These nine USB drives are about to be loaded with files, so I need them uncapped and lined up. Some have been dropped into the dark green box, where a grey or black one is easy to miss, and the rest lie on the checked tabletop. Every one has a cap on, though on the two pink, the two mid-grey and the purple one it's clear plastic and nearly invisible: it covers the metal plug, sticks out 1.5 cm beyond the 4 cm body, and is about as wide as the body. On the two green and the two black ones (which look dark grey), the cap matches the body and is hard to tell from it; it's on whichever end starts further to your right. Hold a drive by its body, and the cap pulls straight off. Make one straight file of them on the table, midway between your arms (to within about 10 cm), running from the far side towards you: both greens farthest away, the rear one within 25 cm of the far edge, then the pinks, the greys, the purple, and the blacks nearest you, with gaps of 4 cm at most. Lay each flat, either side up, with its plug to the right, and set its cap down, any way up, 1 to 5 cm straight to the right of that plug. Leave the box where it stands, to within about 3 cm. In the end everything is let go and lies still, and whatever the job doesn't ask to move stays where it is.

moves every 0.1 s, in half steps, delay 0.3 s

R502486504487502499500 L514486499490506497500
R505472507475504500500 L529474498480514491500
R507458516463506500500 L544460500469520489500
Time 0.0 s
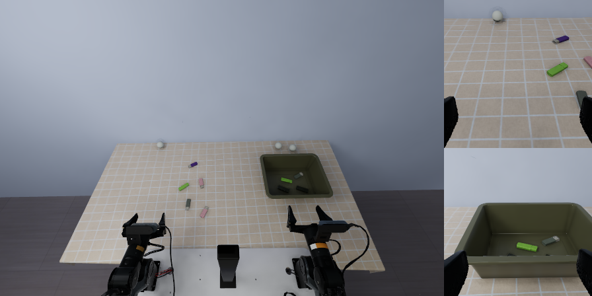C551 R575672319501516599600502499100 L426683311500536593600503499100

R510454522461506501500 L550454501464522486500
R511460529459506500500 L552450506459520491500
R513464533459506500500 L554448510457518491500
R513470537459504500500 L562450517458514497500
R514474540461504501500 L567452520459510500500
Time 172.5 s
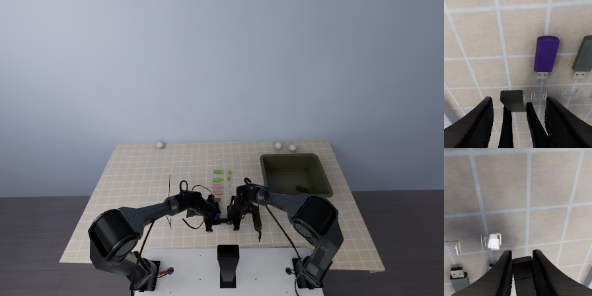C551 R505708316474595483501483401019 L495699315538592502503497600041

R488490500 L500510500
R493492501 L501510498
R494494499 L501510498
R494494499 L500510500
R494494499 L500510500
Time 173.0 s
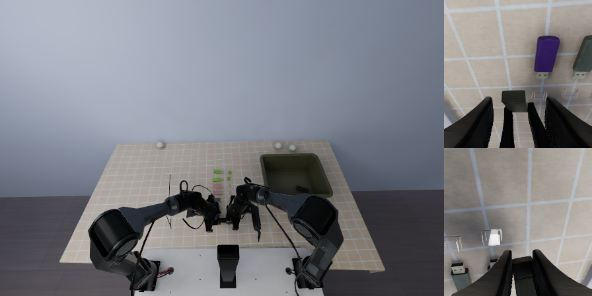C551 R504707316473595484501483401019 L495700315538592502503497600041

R496494500 L500510500
R496496500 L500510500
R496496500 L500510500
R494494499 L500508500
R496494500 L501504498
R496496500
R497496498
R497496498
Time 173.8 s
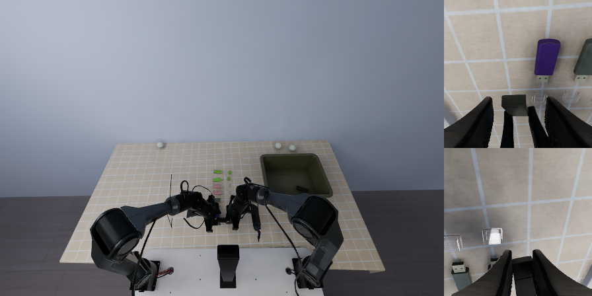C551 R504707317473595484501483401019 L495701315538593501503497600041

R497496498
R497496498
R497496498
R497496498
R497496498
R498496499
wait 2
L500500500500500500460
L500500500500500500460
L500500500500500500473
L499500502500500500482
L499500502500500500482
L499500502500500500482
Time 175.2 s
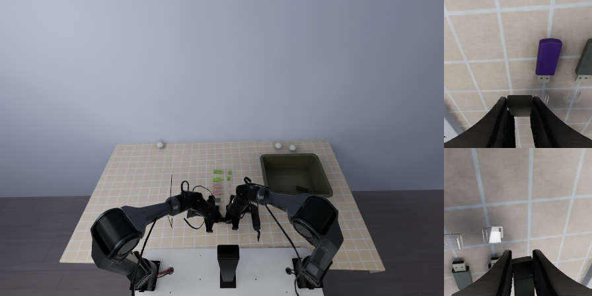C551 R503707317472595484500483401019 L495701315538593501504497600018

R504500500 L495498502
R509500500 L490496501
R517504498 L484492500
R526506499 L478488499
R534510496 L473486499
R542514494 L469486498
R541516496 L469486498
R536514497 L471482498
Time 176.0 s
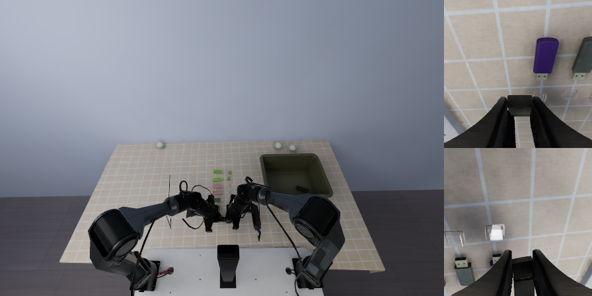C551 R505707317471594484501484401019 L494699315539592502503496600018

R531512499 L478482499
R525512500 L481486496
R512512495500502496490 L489498491501502487490
R499514490502504492490 L496508486500502472490
R489516487500504491490 L503520486500502459490
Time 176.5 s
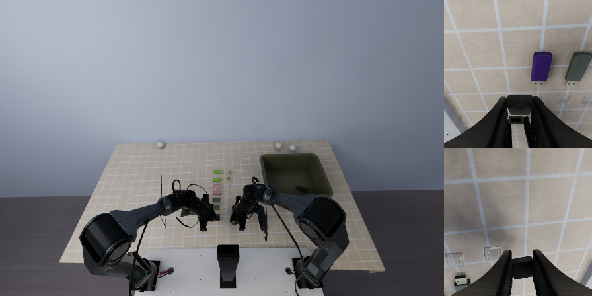C551 R510708316472594483502483402019 L489698316538592502502497600018

R487516486501502489490 L510526494503500454490
R491514495502502492490 L508518502505500466490
R497516501501502494490 L507518504505500475490
R501518503 L505518503504500481490
R502518505 L505522498501500482490
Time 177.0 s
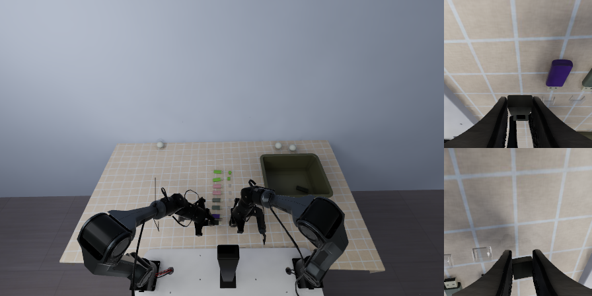C551 R508708313475595483501482402019 L488702312558582500503498600018

R502518505 L507516495500500484490
R502516505 L508510498499500486490
R501516503 L508508498500502488490
R501518503 L506508497499502493490
R501520503 L506510497
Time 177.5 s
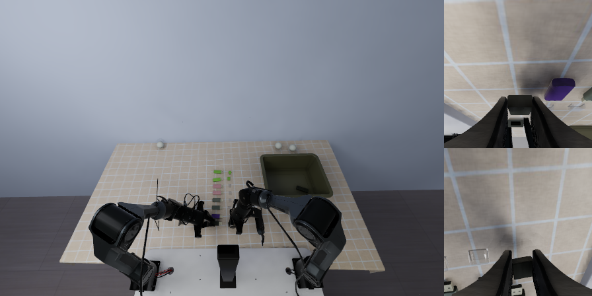C551 R508710313476595483500482402019 L488707313564577502502496600018

R501520503 L506508497
R503518502 L506504497
R503514502 L505498498
R503512502 L504496498
R504512500 L504496498
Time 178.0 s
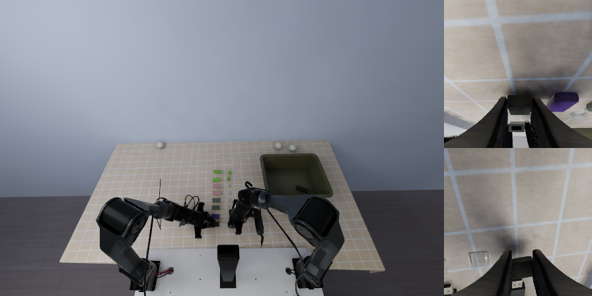C551 R507711313476596483500483402019 L488710313565576502502496600018

R504512500 L505496496
R504512500 L505496496
R504512500 L505496496
R504512500 L505496496
R504512500 L505496496
R504510498 L504496498
R504506498 L504496498
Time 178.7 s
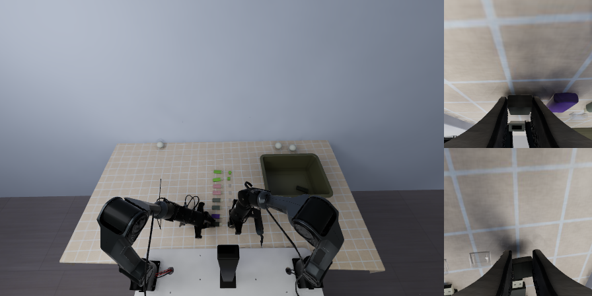C551 R507711314476596484500483401019 L488710313565576502502496600018

R504504498 L504498498
R504504498 L504498498
R504504498
R504504498
R504504498
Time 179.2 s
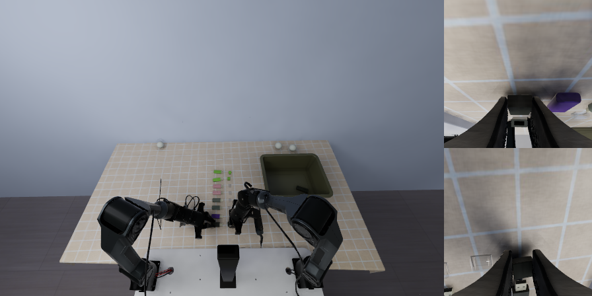C551 R507712314476596484500483401019 L488710312566575502502496600018

hold
hold
hold
hold
R500500500501500498516 L500500500500500500516
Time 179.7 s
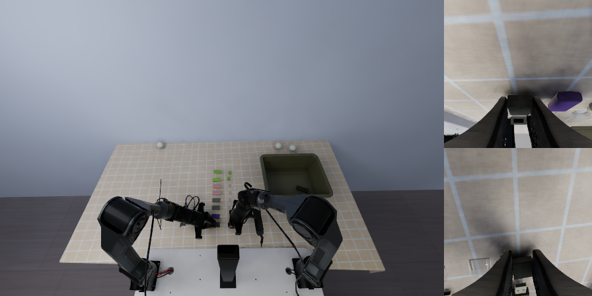C551 R508713313477596484499483401019 L489710312566575501502496600018

R500500500501500498516 L500500500500500500516
R500500500501500498513 L500500500500500500513
L500500500
hold
hold
R506476506503490499500 L497492501
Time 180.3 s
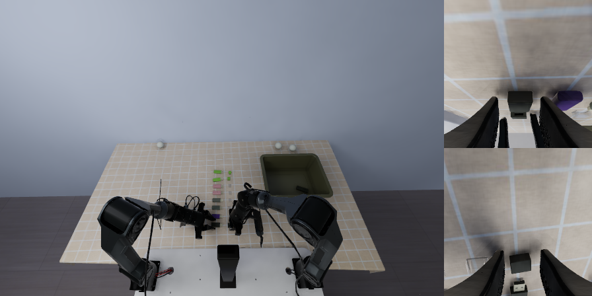C551 R507712313477596483499483402033 L489709312567575501502496600032

R509452508506480501500 L496484500500500504500
R517428510504480500500 L494480499499500506500
R523410516504486500500 L494478503501500507500
R530410517504490498500 L493480508503498506500
R544420523503496495500 L495480513505498507500
R558430528500502491500 L495480513505498507500
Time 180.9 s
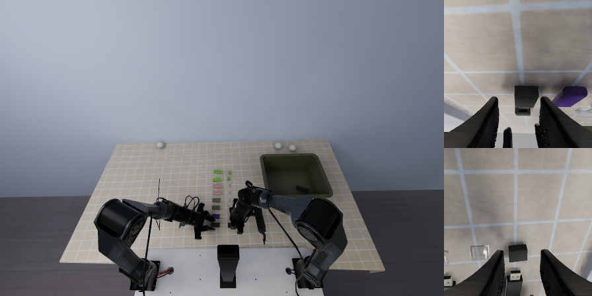C551 R509705314478596483507485401033 L488708311565576499503499600032

R566434533500506491500 L496480511505500507500
R573444534502510492500 L496478511504500509500
R578450537504512493500 L499476511504500509500
R579456538506514494500 L498474512504498509500
R581462539508516493500 L498474512505498512500
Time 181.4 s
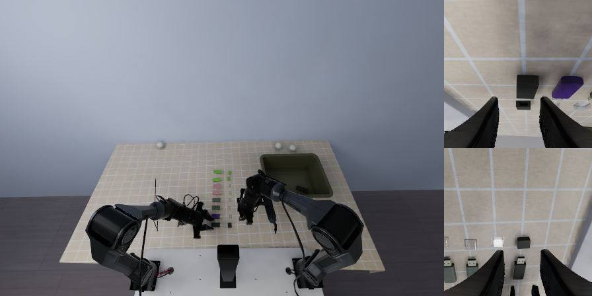C551 R521692320483597485504485401033 L487704311562579498502500600032

R582464542508516493500 L498472512505498512500
R583468540510516494500 L499472513505498512500
R583470540509516492500 L499470513505498512500
R585472541511516493500 L500470512506498510500
R586474539512514491500 L501468510506498510500
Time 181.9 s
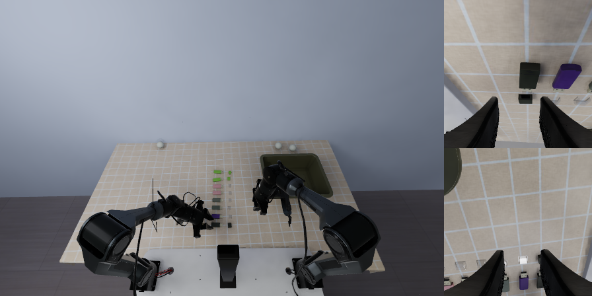C551 R535687328485598490491489401033 L487701311557582497502502600032

R586474539512512491500 L502468508504498509500
R585476541511510488500 L505468507502500508500
R586476542511508488500 L505470507502500508500
R587478540510506487500 L508470507502500508500
R587480540508506486500 L508472507504500509500
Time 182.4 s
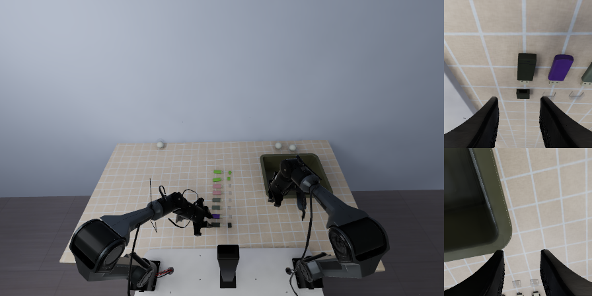C551 R552684336490599499478496402033 L487696311550586498501502600032

R587484540505506487500 L510472506505498507500
R588488539503508486500 L510472506505498507500
R588492539501508487500 L509470508505498507500
R588492539499508486500 L509470508503500506500
R588496539499508486500 L509472508503500506500
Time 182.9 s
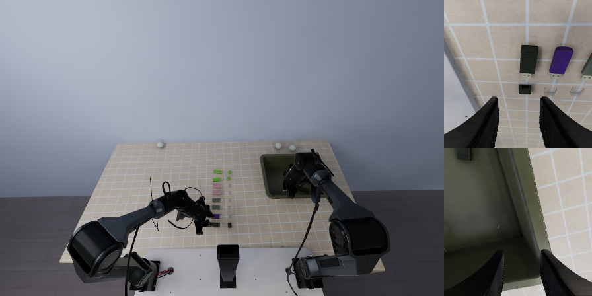C551 R568682345498600505471504404033 L488693311544590496501504600032

R588502536499508486500 L510474506503500506500
R588504536499506486500 L510476506503498506500
R581520535496506486500 L509484508504498505500
R576534536495506488500 L509490508
R568540534496506491500 L511496509
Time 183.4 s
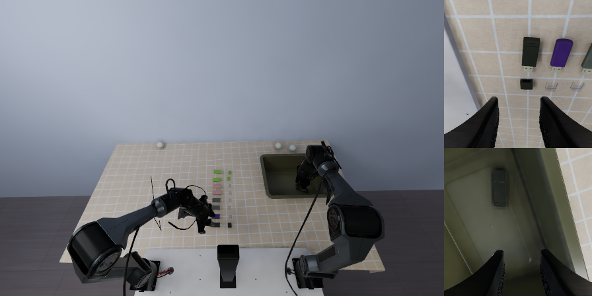C551 R585683352507600504465506407033 L489690310539592495501505600032

R551544527495506493500 L511498509
R533542519494502494500 L512500511506500501500
R520538514493502496500 L512498511
R516530512 L511498513
R515518511498502499500 L511496513
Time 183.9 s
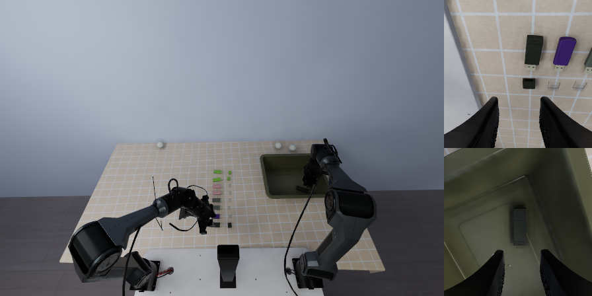C551 R596693357512599497461502408033 L490690309537593494501506600032

R513512510496502500500 L511496513505498498500
R512510507493500501500 L510496515505498498500
R509510505491500500500 L512496516507498499500
R507510499488500500500 L512498516507498499500
R506508497487500502500 L512498516507498499500
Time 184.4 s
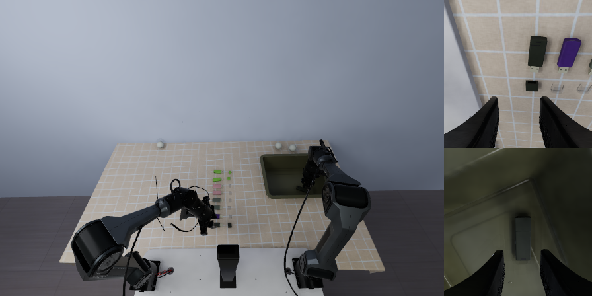C551 R597700358512599492461498408033 L491691309536593493501506600032

R506508497487500502500 L512496516507498499500
R506502497490500501500 L512494516507498499500
R506496497 L509494517508498498500
R505492498 L509494517506498497500
R505490498 L509494517506498497500
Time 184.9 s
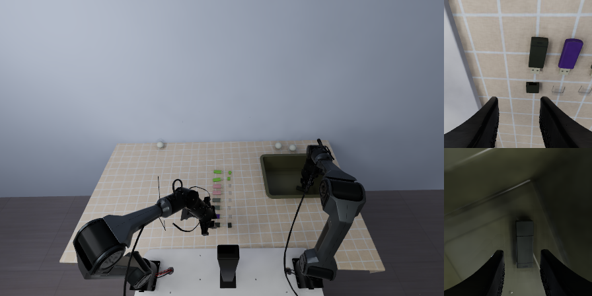C551 R597703358511598485460490409033 L491692309534594493501507600032

R505490498 L507494516506498497500
R505490498 L507494516506498497500
R505492498 L507494516506498497500
R505492498 L508494514506498497500
R505492498 L508494514506498497500
R504494500 L507494516506498497500
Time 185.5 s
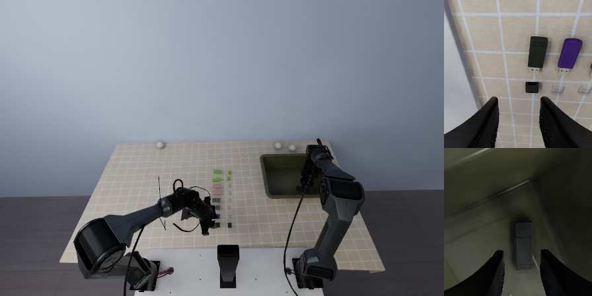C551 R597703358510598484460490409033 L491692309534594494501506600032

R504494500 L507494516506498497500
R503494499 L507494516506498497500
R504494498 L508494514506498497500
R504494498 L508494514506498497500
R504494498 L506494513505498498500
R504496498 L507494511
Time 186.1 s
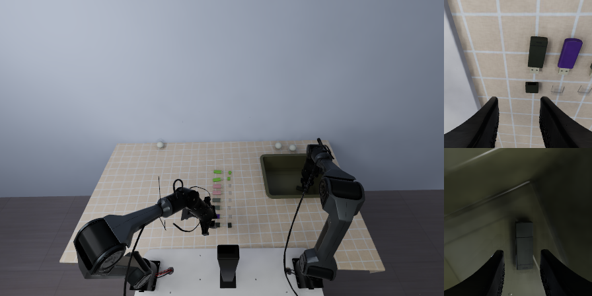C551 R598703358510598484460490409033 L491692309535594494501506600032

R504494498 L507494511
R503496499 L506494510
R503496499 L504496509
R503496499 L504496509
R502496501 L504496509
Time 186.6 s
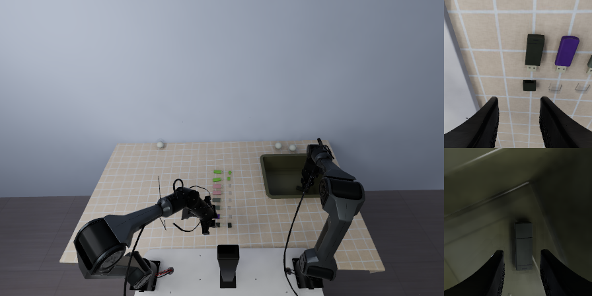C551 R598703358510598484460489409033 L492691310535594495501505600032

R503496499 L504496509
R503496499 L504496509
R503496499 L504496509
R502496501 L503496506
R503496499 L502498504
R502496501
R502496501
R515506495
R524518491497500501500
R524518491
R519526490495498502500
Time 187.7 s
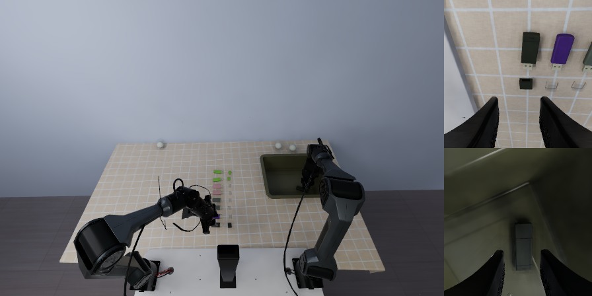C551 R598703358510598484460489409033 L492691311535594496501504600032

R516528493
R513530494496498500500
R512526495
R510522494497500501500
R510522494
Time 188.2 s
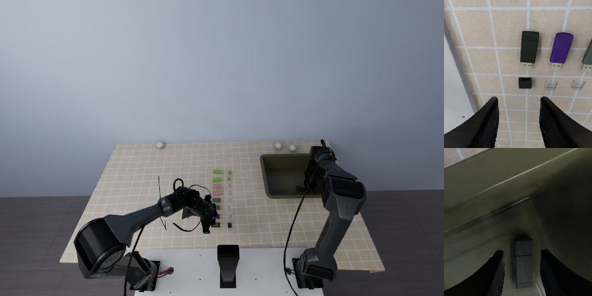C551 R602707356509598481460486409033 L492691311535594496500504600032

R507522495
R505522496
R504518498
R504512498
R503508499
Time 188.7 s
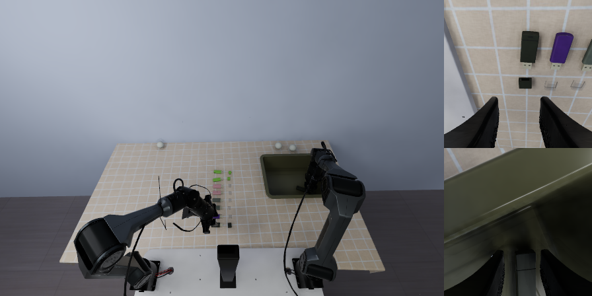C551 R603710356508597479460484410033 L492691311535594496500504600032

R503508499
R501508498
R503506499
R503504499
R501506498
R501506498
R501504498
R501504498
R501506498
R502504497
R502504497
R501506498
R503504499
R503504499
R503504499
R503504499
R503504499
R501504498
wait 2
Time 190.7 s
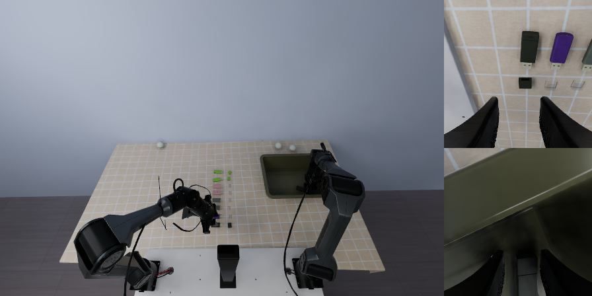C551 R603711356508598479460484410033 L492691311535594497500504600032

hold
R501502498498498499466
R501502498498498499466
R500500500500498500481
R500500500500500500482
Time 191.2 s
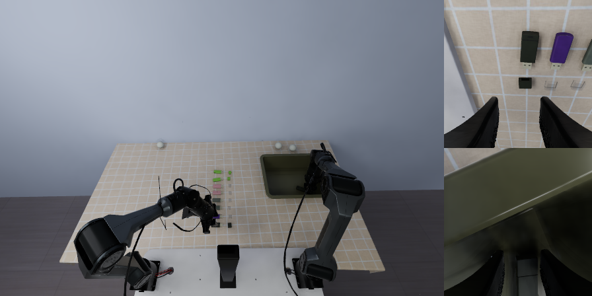C551 R603712355509597479460484410019 L492691311535594497501504600032

R500500500500500500482
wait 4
R498476503511500497490 L500500500500500500509
R497454505523500492490 L500500500500500500509
R495426509529498493490 L500500500500500500505
R490410513530496496490
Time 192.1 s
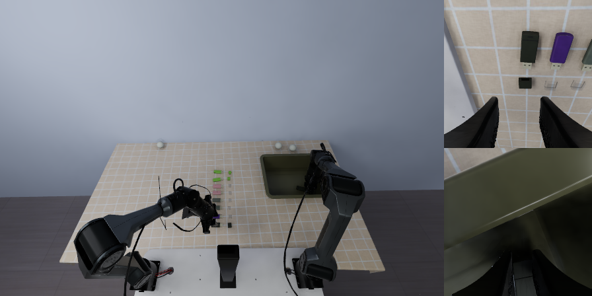C551 R603712355509598480461485409019 L492691311535594497501504600036

R488404514527494497490
R473408503522492501490
R457414491518490505490
R445418483511490509490
R455444486507492508490
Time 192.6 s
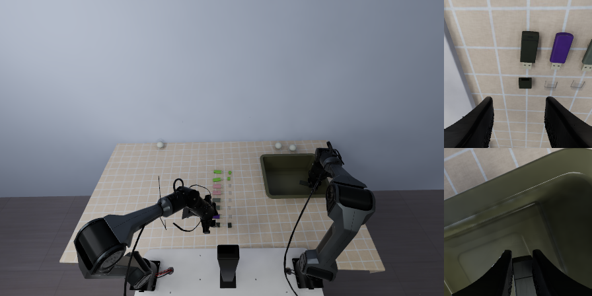C551 R603695357514599499463504407019 L492691311535594497500504600041

R446460478503492511490
R432470470502490513490
R417470460501488514490
R433476469501492510490
R434484467500492512490
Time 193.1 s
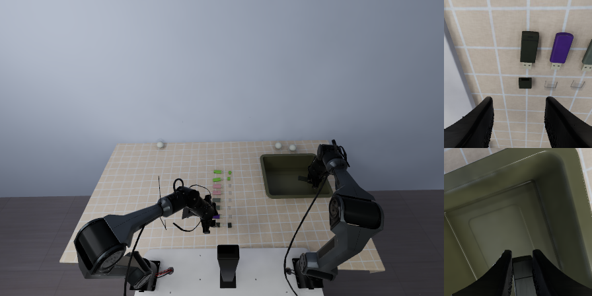C551 R595685354509599506468508406019 L492691311535594497501504600041

R427492463499492513490
R415494456498490515490
R431492468499492513490
R431496468498494515490
R427498463496494516490
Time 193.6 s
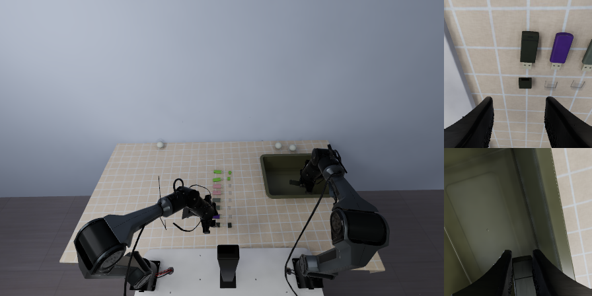C551 R581682347502600506475507403019 L492691311535594497501504600041

R415502456496492516490
R431500468497494514490
R432502466495494513490
R426504465494494515490
R415506459493492517490
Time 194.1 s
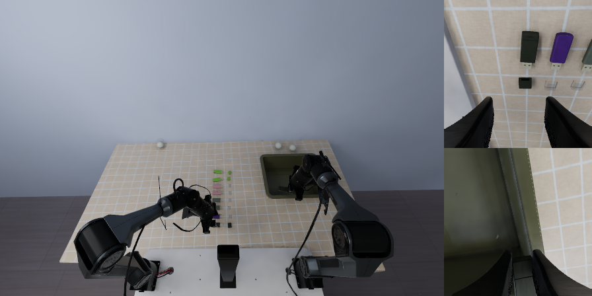C551 R568683340494600504482503402019 L492691311535594497501504600041

R433502469494496515490
R433504469492496514490
R426506467490494513490
R414510461488494514490
R433506469489496512490
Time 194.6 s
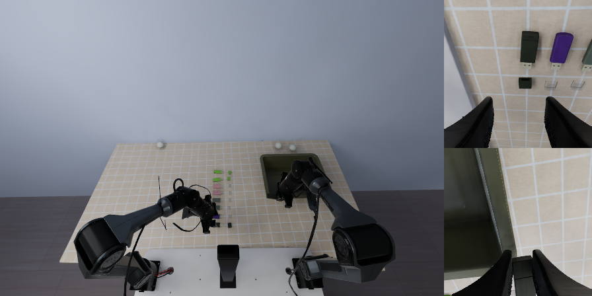C551 R556685333486599498487496401019 L492691311535594497501504600041

R433512469487498511490
R427516466485496510490
R417520460483494509490
R434514470486496508490
R433516471489498507490
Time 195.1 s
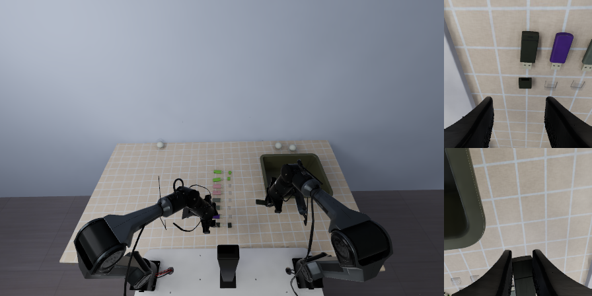C551 R541688326481597489494487401019 L492691311535594497500504600041

R427518470489498507490
R416522466488496509490
R433516471491498508490
R431518475495500509490
R427520475497498510490
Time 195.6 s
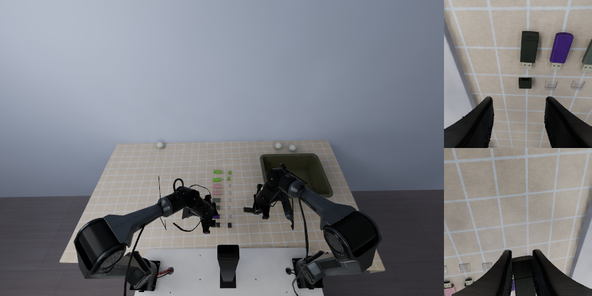C551 R529692320479596481499480402019 L492691311535594497501504600041

R417528471496498511490
R436522475495498509490
R438524479498500508490
R440526480499502506490
R440526484499502506490
